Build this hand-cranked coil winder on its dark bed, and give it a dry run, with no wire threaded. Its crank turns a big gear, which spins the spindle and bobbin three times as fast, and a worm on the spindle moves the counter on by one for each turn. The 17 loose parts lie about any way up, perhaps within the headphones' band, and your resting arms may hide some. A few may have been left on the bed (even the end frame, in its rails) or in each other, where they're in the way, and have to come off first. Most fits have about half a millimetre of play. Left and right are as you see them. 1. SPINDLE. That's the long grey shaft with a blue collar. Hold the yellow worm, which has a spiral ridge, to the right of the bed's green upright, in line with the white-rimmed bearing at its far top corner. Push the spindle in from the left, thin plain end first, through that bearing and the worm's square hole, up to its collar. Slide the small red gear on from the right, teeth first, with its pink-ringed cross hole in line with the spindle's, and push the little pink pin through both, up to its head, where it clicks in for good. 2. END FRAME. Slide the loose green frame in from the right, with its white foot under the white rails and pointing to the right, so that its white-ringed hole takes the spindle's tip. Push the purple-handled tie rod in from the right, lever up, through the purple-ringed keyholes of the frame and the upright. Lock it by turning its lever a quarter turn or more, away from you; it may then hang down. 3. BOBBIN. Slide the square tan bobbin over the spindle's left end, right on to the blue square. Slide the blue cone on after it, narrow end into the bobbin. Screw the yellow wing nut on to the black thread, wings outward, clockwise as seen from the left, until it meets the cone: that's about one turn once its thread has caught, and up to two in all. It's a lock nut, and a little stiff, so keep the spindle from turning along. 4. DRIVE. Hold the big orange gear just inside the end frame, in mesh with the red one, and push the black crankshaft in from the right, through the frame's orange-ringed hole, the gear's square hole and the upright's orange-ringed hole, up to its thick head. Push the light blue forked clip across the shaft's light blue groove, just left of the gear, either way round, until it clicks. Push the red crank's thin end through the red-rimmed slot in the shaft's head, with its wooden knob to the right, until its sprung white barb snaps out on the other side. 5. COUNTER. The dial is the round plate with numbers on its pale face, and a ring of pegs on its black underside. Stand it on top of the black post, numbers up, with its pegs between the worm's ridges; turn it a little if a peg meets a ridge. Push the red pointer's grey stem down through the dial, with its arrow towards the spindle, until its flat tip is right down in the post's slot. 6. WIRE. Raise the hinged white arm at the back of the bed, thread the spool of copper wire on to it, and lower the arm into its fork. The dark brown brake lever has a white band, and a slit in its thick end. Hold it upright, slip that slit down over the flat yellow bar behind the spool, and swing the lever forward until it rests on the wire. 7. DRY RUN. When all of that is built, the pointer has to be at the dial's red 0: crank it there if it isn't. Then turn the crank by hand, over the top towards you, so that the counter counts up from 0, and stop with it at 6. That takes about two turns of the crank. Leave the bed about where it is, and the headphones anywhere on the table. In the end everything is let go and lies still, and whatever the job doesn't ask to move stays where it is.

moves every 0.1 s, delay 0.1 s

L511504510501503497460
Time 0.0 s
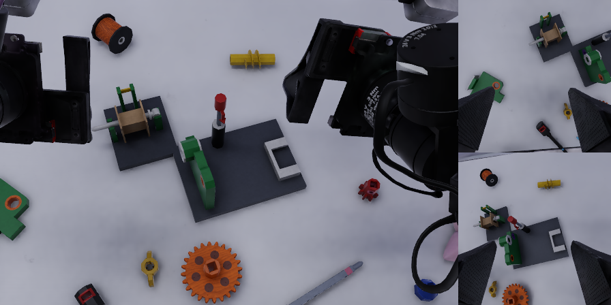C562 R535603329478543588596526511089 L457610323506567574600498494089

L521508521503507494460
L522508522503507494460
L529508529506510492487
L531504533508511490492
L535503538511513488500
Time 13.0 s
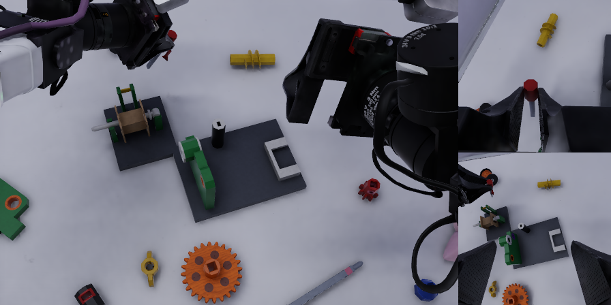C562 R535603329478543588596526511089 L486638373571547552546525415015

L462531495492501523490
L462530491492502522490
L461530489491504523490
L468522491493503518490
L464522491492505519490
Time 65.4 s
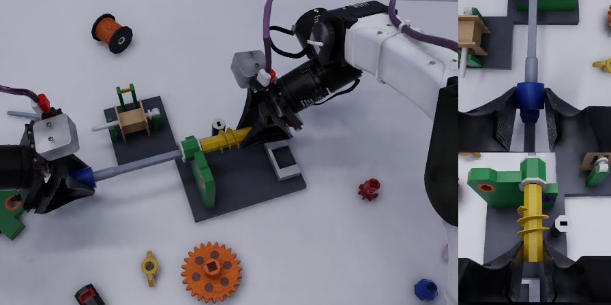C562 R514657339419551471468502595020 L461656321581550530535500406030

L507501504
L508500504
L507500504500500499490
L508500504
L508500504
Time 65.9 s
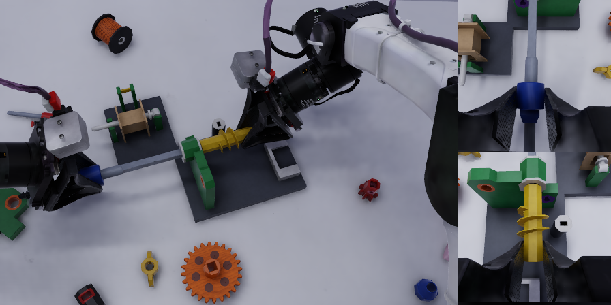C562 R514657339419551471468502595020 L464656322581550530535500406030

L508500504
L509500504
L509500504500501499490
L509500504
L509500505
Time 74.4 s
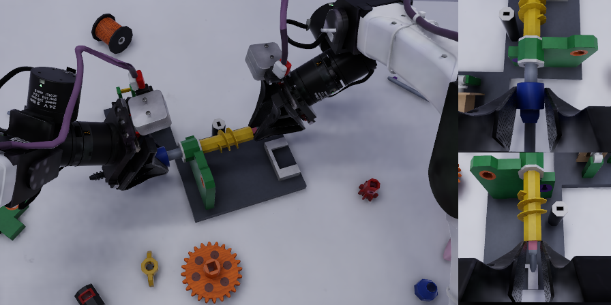C562 R519655342419551471468502595016 L487656330581550530535499406030

L513499506
L514499506
L513499506
L512499506
L511499505
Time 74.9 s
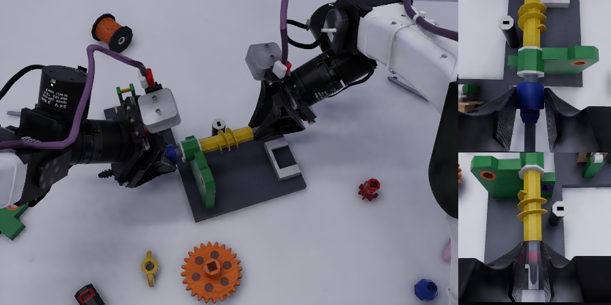C562 R519655342419551471468502595016 L490656331581550530535500406030

L510499505
L509499504
L507499504
L506499504
L506499504
L506499504
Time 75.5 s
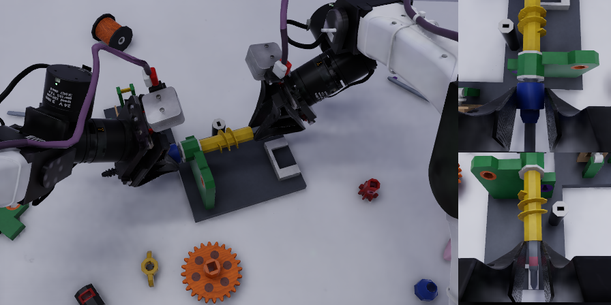C562 R519655341419551471468502595016 L491656332581550530535499406030

L505499503
L503499502
L500500500
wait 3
R512494504
R524488508
R537481510500502499500
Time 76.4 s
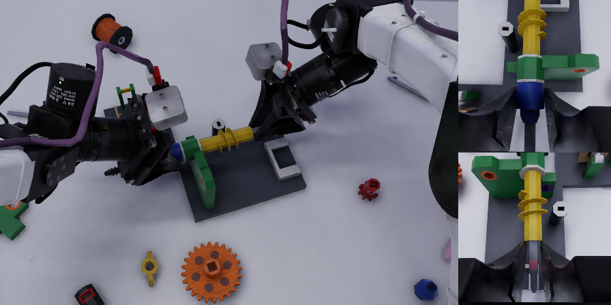C562 R519654341419551471467502594016 L492656332581550530535499406030

R546481511500505498500
R543491506498505497500
R544500500498507495526
R544504497500508493526
R550507495502511491519
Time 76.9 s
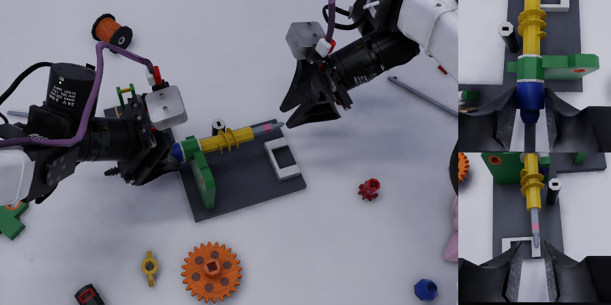C562 R531648344417550476473502596032 L492656332581550530535499406030

R555512494503513489500
R557518495504514488500
R556522494503514487500
R554526491502515487500
R553528489502515486500
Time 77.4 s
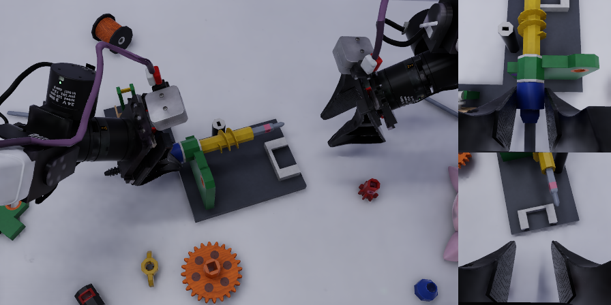C562 R547649339417555489489503599042 L492656332581550530535499406030

R553528487501515486500
R550527486502515486500
R546527486501515487500
R541527485500513488500
R536524489500512489500
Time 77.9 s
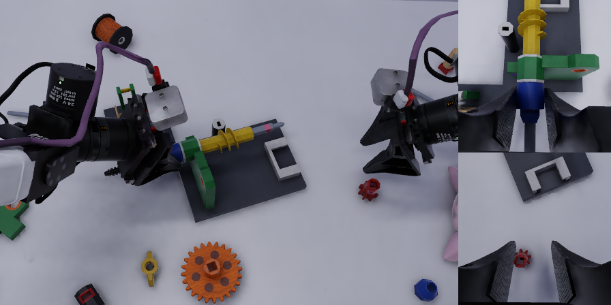C562 R562655331422562504507502600042 L492656332581550530535499406030

R530521493500509490500
R526520493499508491500
R523518493499507491500
R522518492499506491500
R521517492498506492500
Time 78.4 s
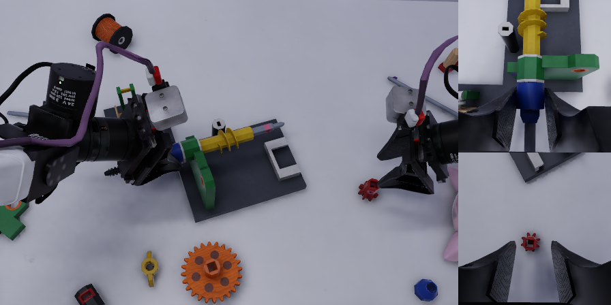C562 R567658327425565511516501599042 L492656332581550530535499406030

R521516493498506492500
R520517493498506493500
R520517492498506493500
R518516493498505493500
R517514496498504493500
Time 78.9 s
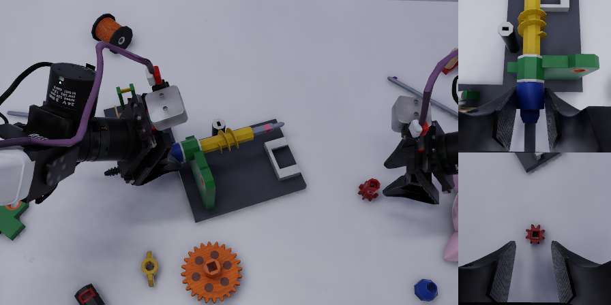C562 R570660325427567514520501598042 L492656332581550530535499406030

R515513497498503493500
R514513497497503494500
R514513497497503494500
R513512497497503494500
R512511497497502495500
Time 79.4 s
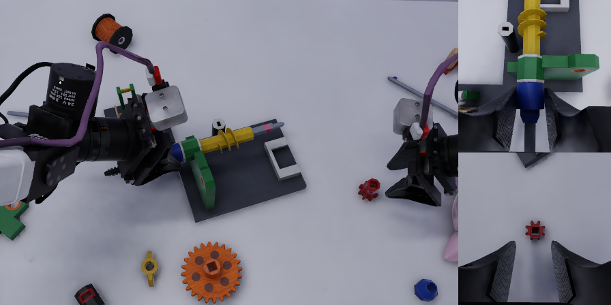C562 R571660325428568515521500598042 L492656332581550530535499406030

R508509498498501496500
R504506499
R501504499
R499503499
R499502499
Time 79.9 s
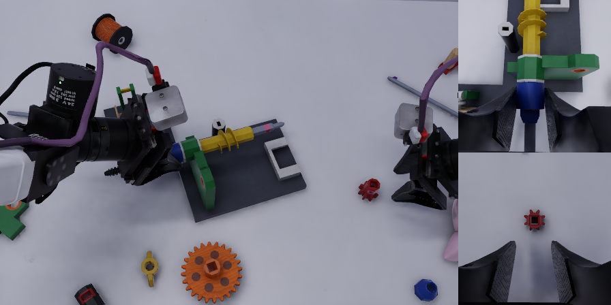C562 R574662324432572516523500597042 L492656332581550530535499406030

R498501499
R498501499
hold
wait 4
R493506501500500501494
R489511503500501501494
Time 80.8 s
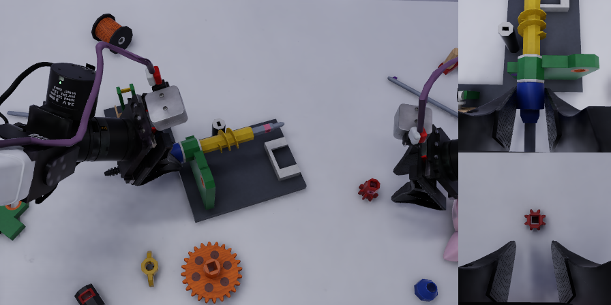C562 R574663324432572515523501597041 L492656332581550530535499406030

R488512504500501501495
R487510506
R488507508
R489507508
R490506507
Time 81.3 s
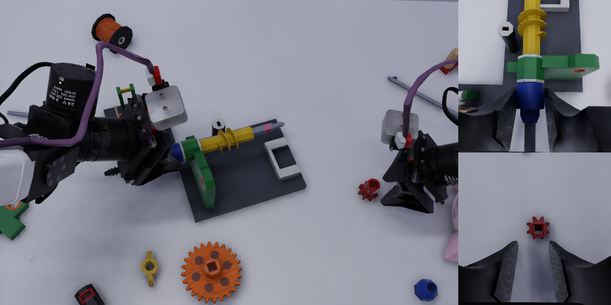C562 R571668324432572515524503597036 L492656332581550530535499406030

R491506507
R491505507
R491505506
R491504506
R493502505
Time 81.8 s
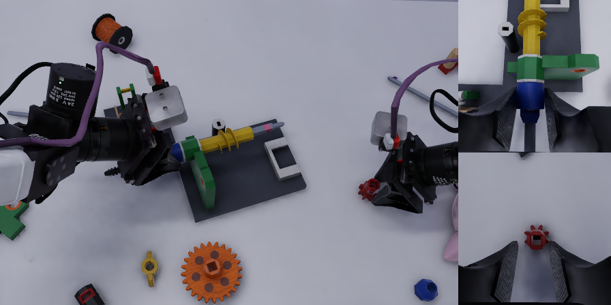C562 R569670325432572515525503597036 L492656332581550530535499406030

R495501505
R496500503
R497500502
R496499502
R497499503
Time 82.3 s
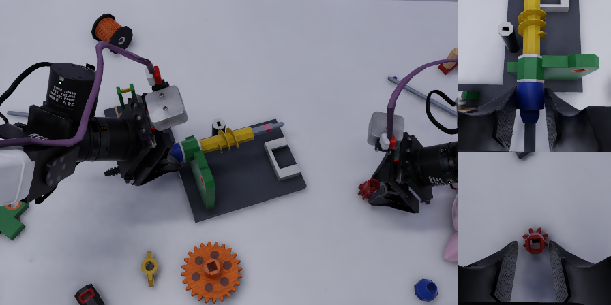C562 R568671325432572516525503597036 L492656332581550530535499406030

R497499502
R498499502
R499499501
hold
hold
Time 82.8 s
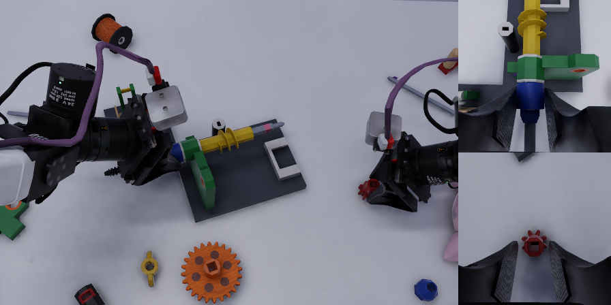C562 R568671326432572516524502597036 L492656332581550530535499406030

hold
R499499501501500501464
R499499501501500501464
R499499500500500501471
R499499500500500501471
R499499499500500501471
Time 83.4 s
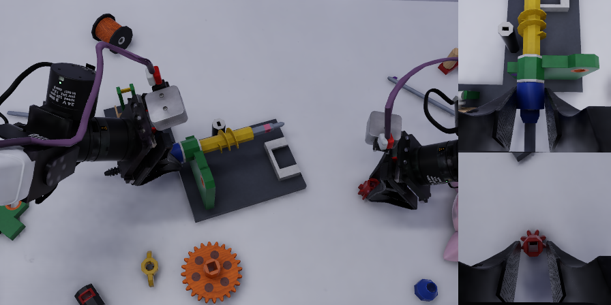C562 R568671326432572516524501597030 L492656332581550530535499406030

hold
hold
hold
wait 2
R501500500500500500514
R500500500500500500513
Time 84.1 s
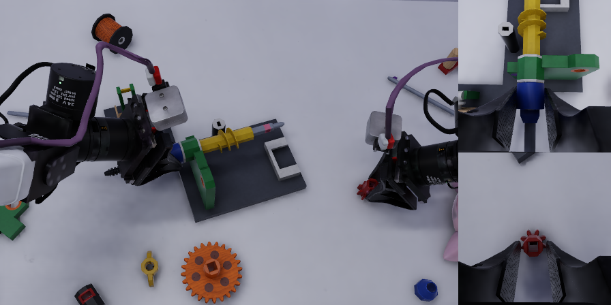C562 R567671326431571516524501597030 L492656332581550530535499406030

R501500500500500500513
hold
hold
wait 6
R507491498
R514483496
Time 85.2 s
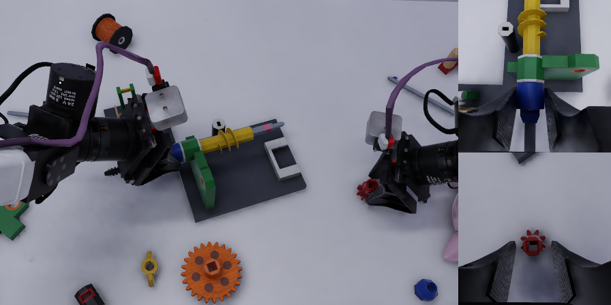C562 R567671326431571516524501597042 L492656332581550530535499406030

R520476495
R524469499
R517472502504498499500
R509478502504498499500
R503486501503498500500
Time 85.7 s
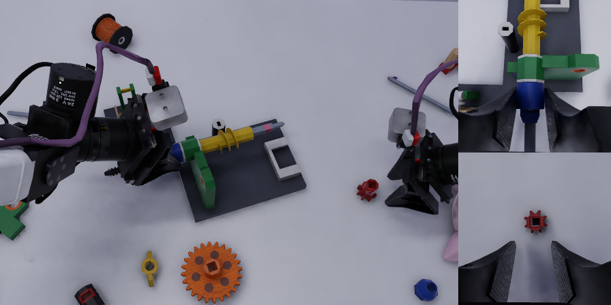C562 R573666324431571515525504597042 L492656332581550530535499406030

R503489503503499499500
R503489506504499499500
R504489507504500499500
R503490507504500499500
R503493505503500499500
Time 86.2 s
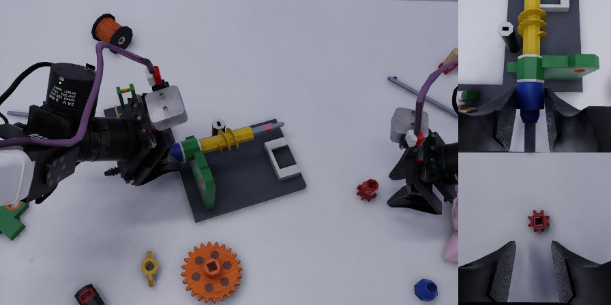C562 R573664323431571514523503597042 L492656332581550530535499406030

R502497503
hold
hold
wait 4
R494508501500499500494
R489513502500498500494
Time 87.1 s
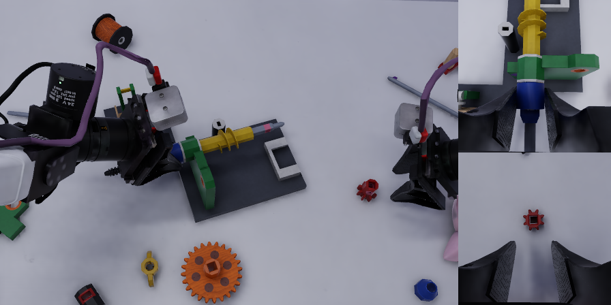C562 R574663324431571516523501597041 L492656332581550530535499406030

R488514502499498500495
R486518500
R484520497497498501500
R485520496497499501500
R486519494497499501500
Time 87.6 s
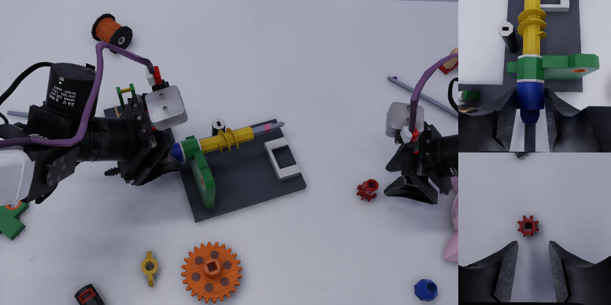C562 R572664327431571516521498598036 L492656332581550530535499406030

R487518494496500501500
R487518495496500501500
R487518494496500501500
R488518494496500501500
R490515493496500500500
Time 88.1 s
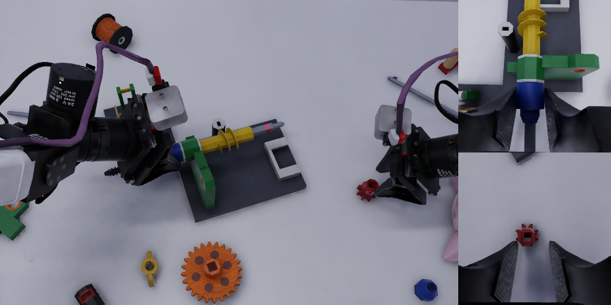C562 R569667327431571516521498598036 L492656332581550530535499406030

R492513493496500500500
R493512492496500500500
R494512491496500500500
R494512491496499500500
R494512491496499500500
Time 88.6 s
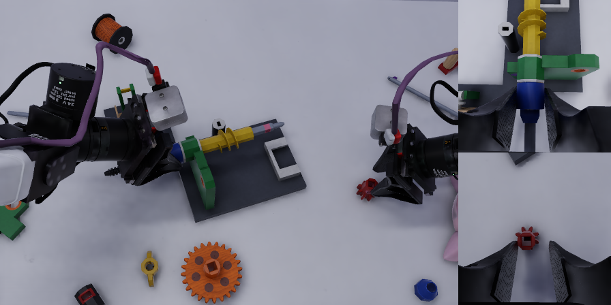C562 R568668328431571516521498598036 L492656332581550530535499406030

R495511492497499500500
R497507495
R499503498
hold
hold
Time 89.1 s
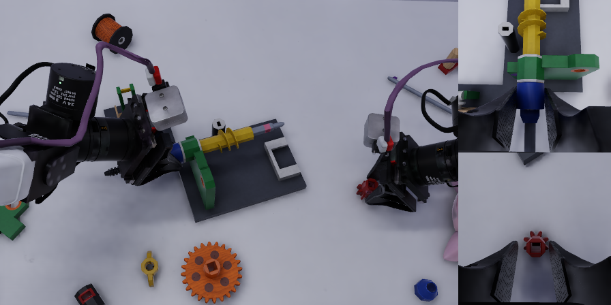C562 R566671326431571513520501598036 L492656332581550530535499406030

hold
hold
hold
R501499500500500500464
R501499500500500500464
R501500499499500500477
